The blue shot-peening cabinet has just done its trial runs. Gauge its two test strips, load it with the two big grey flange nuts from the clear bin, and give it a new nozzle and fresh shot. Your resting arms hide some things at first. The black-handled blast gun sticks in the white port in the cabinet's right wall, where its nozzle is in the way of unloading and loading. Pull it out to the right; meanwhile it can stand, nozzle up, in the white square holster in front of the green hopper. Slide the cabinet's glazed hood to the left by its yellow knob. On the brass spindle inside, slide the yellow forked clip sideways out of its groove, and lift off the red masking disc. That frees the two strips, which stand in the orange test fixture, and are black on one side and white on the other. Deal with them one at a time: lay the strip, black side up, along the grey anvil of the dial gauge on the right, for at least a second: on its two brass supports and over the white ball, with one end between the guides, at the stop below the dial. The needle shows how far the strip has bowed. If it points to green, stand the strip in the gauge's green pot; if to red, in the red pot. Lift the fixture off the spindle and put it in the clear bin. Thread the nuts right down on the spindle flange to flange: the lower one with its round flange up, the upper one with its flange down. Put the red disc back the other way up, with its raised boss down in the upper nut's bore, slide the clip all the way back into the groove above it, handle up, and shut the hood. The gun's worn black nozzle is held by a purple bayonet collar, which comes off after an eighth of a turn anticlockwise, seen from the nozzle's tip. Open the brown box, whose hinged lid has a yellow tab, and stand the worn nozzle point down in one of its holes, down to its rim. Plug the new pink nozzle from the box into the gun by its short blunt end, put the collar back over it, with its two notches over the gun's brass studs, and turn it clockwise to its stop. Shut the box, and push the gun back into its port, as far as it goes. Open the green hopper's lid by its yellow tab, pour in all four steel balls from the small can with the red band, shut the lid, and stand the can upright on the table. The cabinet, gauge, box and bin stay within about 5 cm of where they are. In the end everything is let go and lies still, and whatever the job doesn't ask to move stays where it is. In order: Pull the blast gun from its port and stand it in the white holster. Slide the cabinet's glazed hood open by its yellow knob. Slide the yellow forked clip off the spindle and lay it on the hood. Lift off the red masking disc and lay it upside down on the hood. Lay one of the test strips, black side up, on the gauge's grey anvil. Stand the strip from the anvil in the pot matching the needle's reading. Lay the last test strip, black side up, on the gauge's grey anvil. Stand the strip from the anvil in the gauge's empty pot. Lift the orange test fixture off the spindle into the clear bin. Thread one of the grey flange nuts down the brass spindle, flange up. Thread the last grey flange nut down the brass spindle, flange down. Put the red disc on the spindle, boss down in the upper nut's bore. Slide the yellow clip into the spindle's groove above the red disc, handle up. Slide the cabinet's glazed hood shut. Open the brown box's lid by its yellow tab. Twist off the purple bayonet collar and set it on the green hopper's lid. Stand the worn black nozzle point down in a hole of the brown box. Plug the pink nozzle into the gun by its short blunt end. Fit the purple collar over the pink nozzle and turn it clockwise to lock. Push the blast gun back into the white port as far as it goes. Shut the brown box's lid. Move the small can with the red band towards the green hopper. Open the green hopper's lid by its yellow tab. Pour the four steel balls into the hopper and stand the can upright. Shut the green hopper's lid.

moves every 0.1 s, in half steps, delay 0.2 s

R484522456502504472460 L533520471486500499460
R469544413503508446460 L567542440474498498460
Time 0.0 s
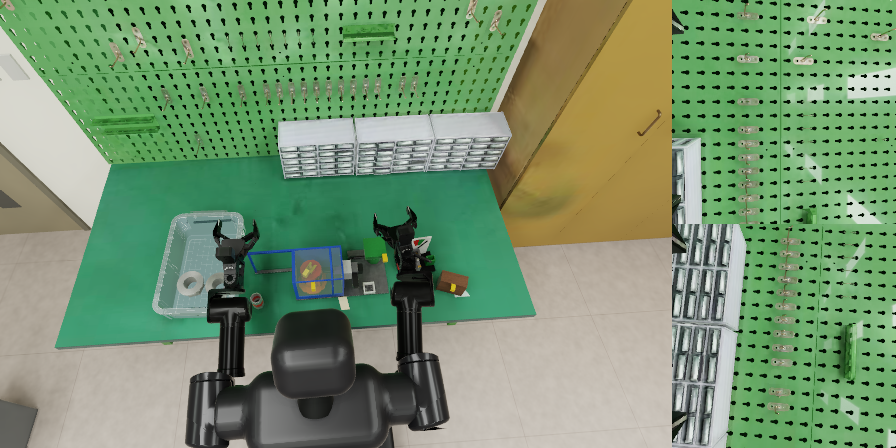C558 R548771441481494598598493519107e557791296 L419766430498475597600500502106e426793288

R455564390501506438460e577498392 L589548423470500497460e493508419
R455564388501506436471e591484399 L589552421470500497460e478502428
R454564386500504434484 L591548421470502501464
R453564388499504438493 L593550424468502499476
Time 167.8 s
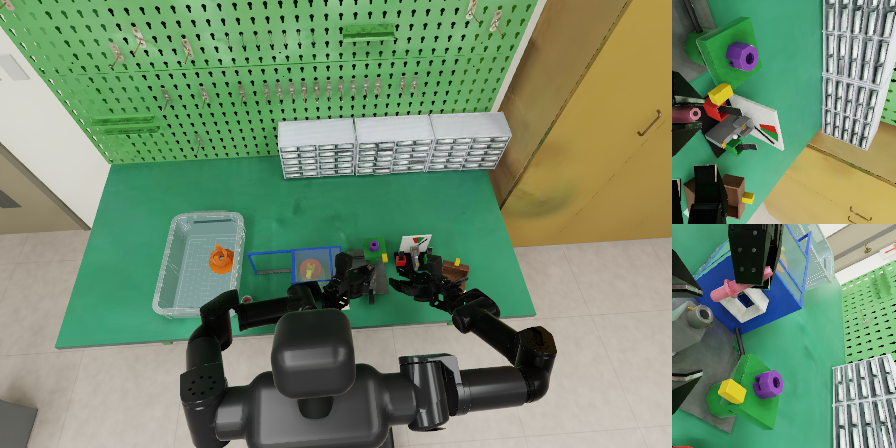C558 R553816395426542553567531568055e618741299 L533810399559545567580482442012e420763333

L500530504510504519490
L500528502503500506490
L500520502
L500510498
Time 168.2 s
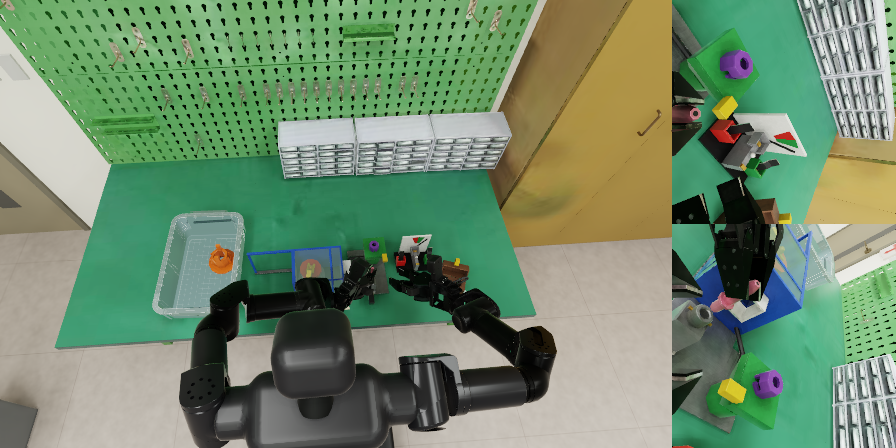C558 R553816395426542553567531568055e618741299 L533814401554547570579500439012e425759337

hold
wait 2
L500506498
L498512498
L496516500
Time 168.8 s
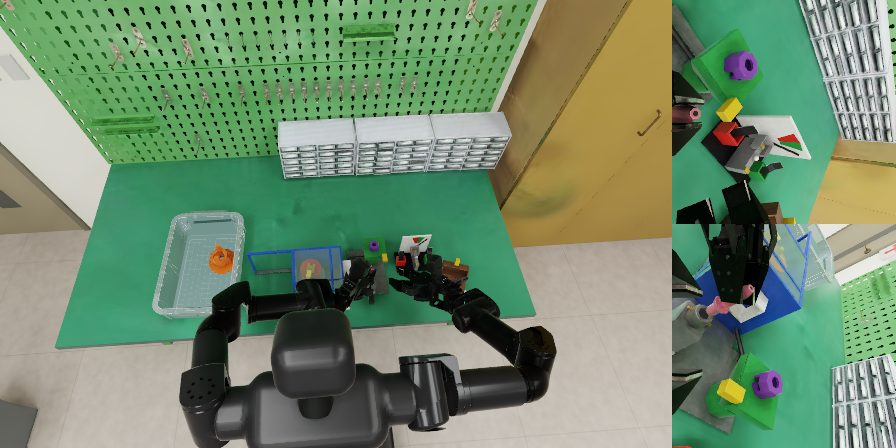C558 R552816395426542553567531568055e618741299 L534815400554547570579500439012e426760337

L498510500
hold
hold
hold
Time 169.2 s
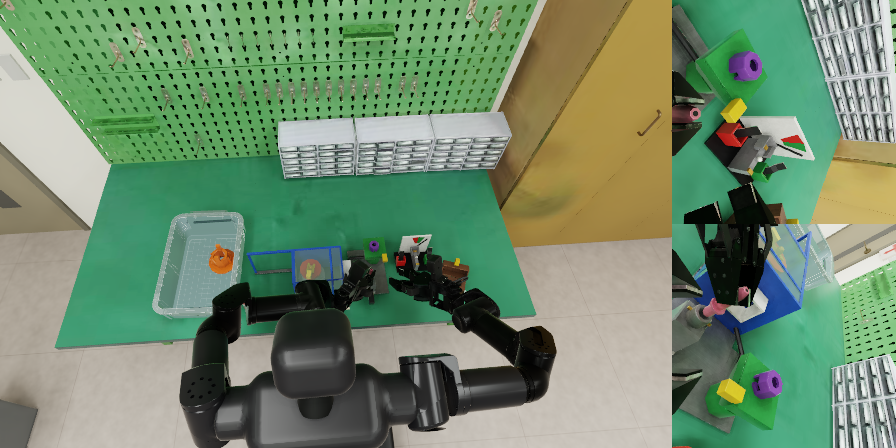C558 R552816395426542553567531568055e618741299 L533817400553547570579500439012e426761336

hold
L500504500
L500508500
L500510500
L500512498
L500508500
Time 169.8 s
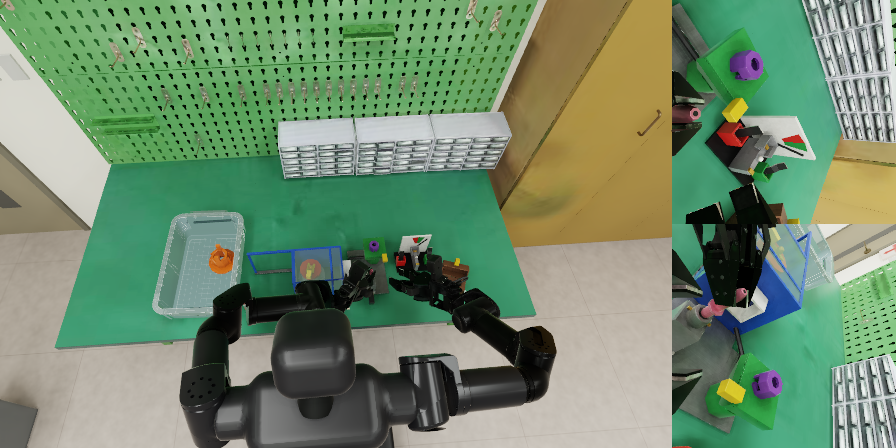C558 R552816395426542553567531568055e618741299 L533818400554547570579500439012e426761336

L498504500
hold
hold
L500506500
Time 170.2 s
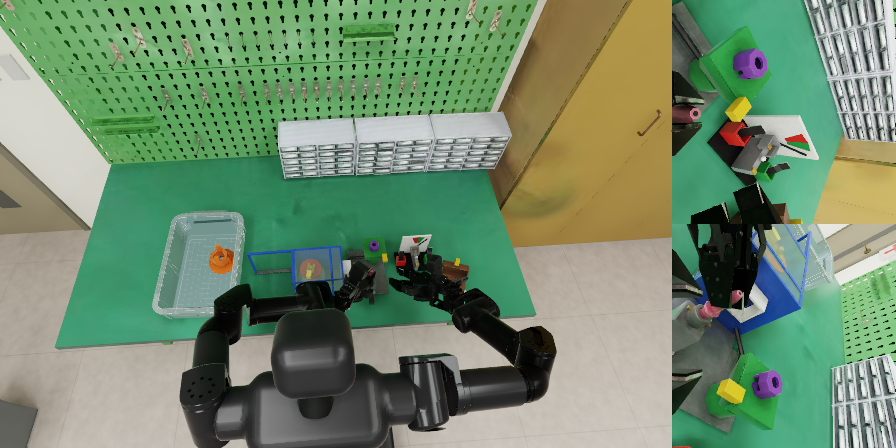C558 R552816395426542553567531568055e618741299 L533819400554547570579500439012e426762336

L500512500
L498512500
L498512500
L500514500
L500514500
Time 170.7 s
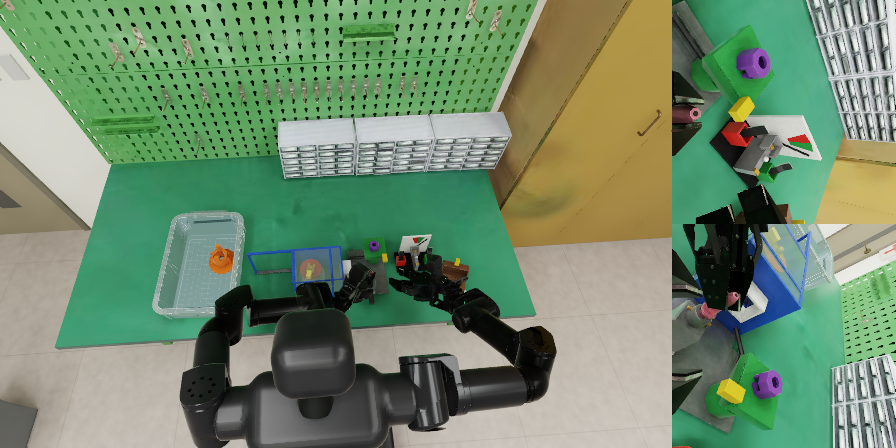C558 R552816395426542553567531568055e618741299 L533821400554547570579500439012e427763335

L500508500498500500523
L500502500500500500523
L498502500500500500518
L498500500500500500505
